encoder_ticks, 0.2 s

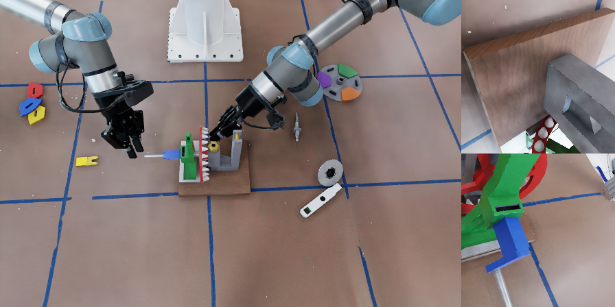R joints 29 -73 102 -54 79 2, 511 -197 106, 58 21 -79, 78 -42 47, 30. L joints -24 -123 -74 -171 -89 -155, 461 11 74, 40 -72 -57, 81 -2 59, 27. Camera 863 -5 804, -43 7 -90, 7 100 4
2374,1223,3210,1438,2944,2066,30,1772,649,1207,107,1033,288,27

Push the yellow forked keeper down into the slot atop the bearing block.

2420,1207,3197,1427,3043,2322,30,1772,649,1207,107,1033,288,27
